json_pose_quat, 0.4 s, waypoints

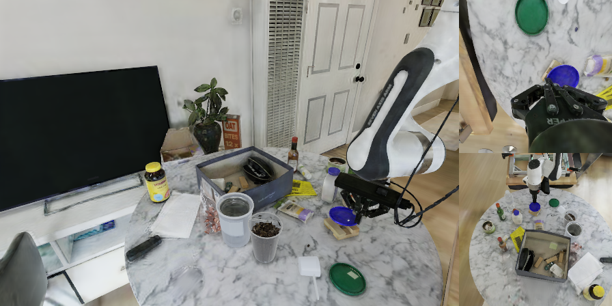R 361 -52 74, 0 1 -100, 100 -1 0, 4. Camera 247 571 577, 66 -60 -45, -69 -72 -5
{"arm": {"position": [0.361, -0.052, 0.074], "rotation": [0.004, -0.709, -0.705, -0.001], "gripper": 0.004}}

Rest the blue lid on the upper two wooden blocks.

{"arm": {"position": [0.361, -0.052, 0.059], "gripper": 0.000}}
